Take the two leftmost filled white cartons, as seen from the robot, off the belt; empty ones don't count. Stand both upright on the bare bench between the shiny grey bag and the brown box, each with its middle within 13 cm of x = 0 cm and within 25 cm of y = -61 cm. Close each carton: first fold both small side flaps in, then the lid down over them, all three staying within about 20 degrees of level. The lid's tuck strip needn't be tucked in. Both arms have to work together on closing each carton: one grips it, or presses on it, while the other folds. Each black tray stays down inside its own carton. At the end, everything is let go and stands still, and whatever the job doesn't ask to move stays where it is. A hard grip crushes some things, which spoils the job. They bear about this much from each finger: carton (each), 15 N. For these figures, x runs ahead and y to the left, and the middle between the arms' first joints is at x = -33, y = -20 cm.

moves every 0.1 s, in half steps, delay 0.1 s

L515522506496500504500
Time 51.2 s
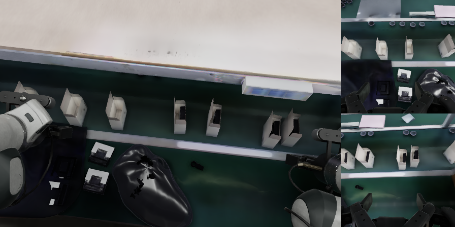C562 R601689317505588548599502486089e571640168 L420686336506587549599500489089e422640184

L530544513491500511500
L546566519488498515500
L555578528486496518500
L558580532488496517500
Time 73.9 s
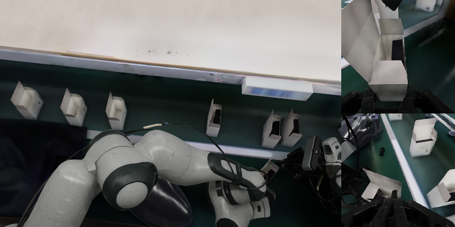C562 R605747333438574528540499592000e643653204 L595778319552567553571500430050e474657299

R512548517496510496500
R487542491498508496500
R473530473500506496500
R468528465502506496500
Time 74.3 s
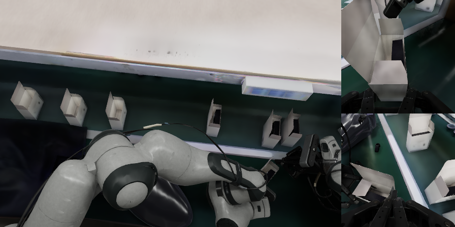C562 R607753336440575527542501591000e644653210 L595778319552567553571500430050e474657299

R470530463501506494500
R483524472501506494500
R494514481502506496500e489488487
R503492488499508494500
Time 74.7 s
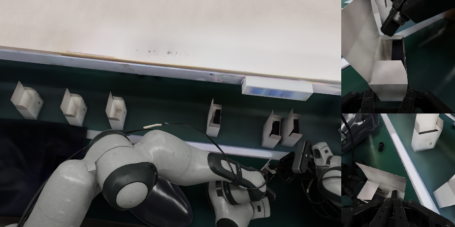C562 R602757332440575527542501591000e643652209 L595778319552567553571500430050e474657299

R507474489499512492500
R506446485499518490500
R504422479497522488500
R497412476494526487500
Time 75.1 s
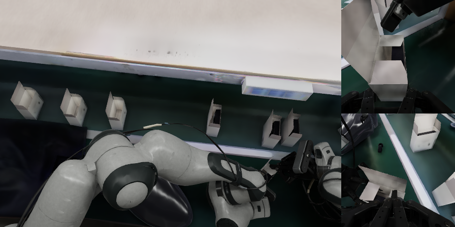C562 R603753332442576529545500589000e641650206 L595778319552567553571500430050e474657299

R491412475491528487500
R487444475491522491500
R489476477491514495500
R490500481492510499500
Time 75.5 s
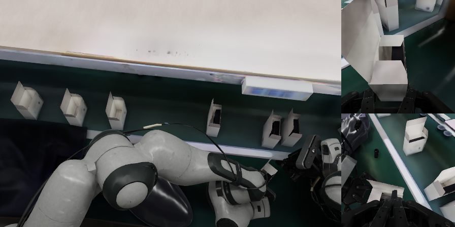C562 R603740331450579534553497585000e633644198 L595778319552567553571500430050e474657299

R492504485494508501500
R493502489496506500500
R493502491496506500500
R495502492496506500500
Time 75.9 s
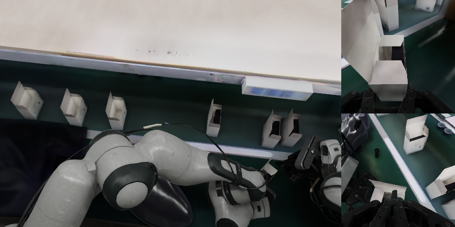C562 R602740329451580534555499583000e631643197 L595778319552567553571500430050e474657299

R497502494
hold
hold
R500498504
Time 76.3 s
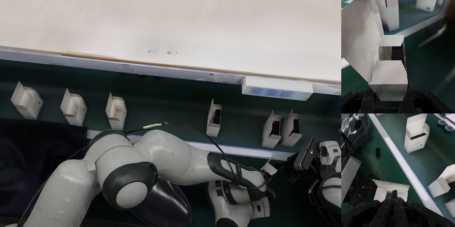C562 R602740328451581533557501582000e630641197 L595778320552567553571500430050e473657299

R500498504
R500498504
hold
hold
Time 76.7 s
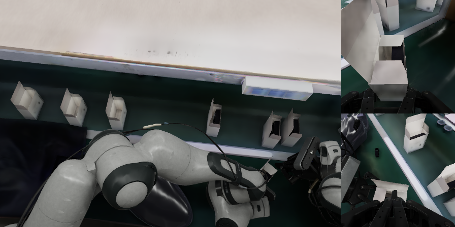C562 R602740328452581533557500582000e629641197 L595778320552567553571500430050e473657299

hold
R483486514500502500500
R467472526500506498500
R445476544498506498500
R432490556
R437504551
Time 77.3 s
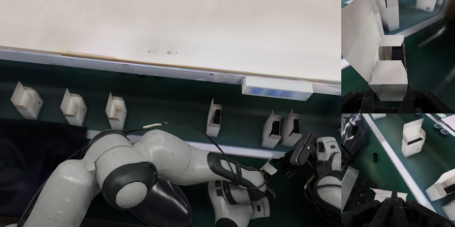C562 R598737331453581535559500580000e629640198 L595777320552567553571500430050e473657299

R458536537
R481564524
R517564494
R541554469
